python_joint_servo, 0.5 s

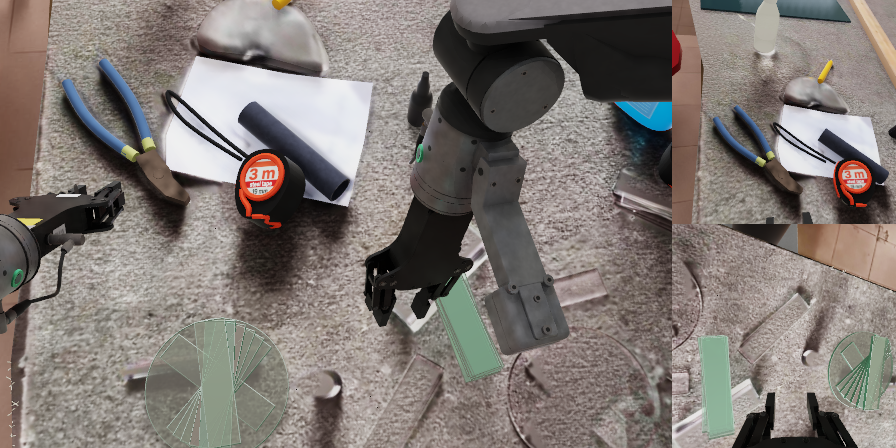R joints 101 35 -117 -99 12 -35 57, 318 -39 120, -26 29 -92, 4 96 29, 30. L joints -19 41 15 -108 -69 67 11, 501 191 135, 56 -40 -72, -39 -90 20, 27. Camera 123 86 816, 38 -13 -92, -31 -95 0
right.servo_j([1.769, 0.609, -2.037, -1.721, 0.214, -0.615, 1.004])
right.gripper.move(0.030)
left.servo_j([-0.326, 0.711, 0.261, -1.892, -1.196, 1.175, 0.199])
left.gripper.move(0.027)

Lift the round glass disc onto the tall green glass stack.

right.servo_j([1.662, 0.307, -2.012, -1.449, 0.365, -0.615, 1.064])
right.gripper.move(0.019)
left.servo_j([-0.699, 1.264, 0.875, -2.025, -2.195, 0.921, 0.672])
left.gripper.move(0.015)
